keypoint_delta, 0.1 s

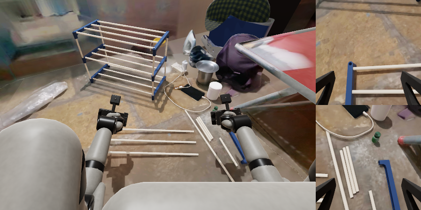R 339 618 527, 13 66 74, 98 -20 1, 89. L -221 620 520, -15 66 74, 97 24 -2, 89. Base. Camera 843, 0 72 69, 100 -1 0

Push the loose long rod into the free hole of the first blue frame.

R500514500504499500496501500 L500514500 B500500500
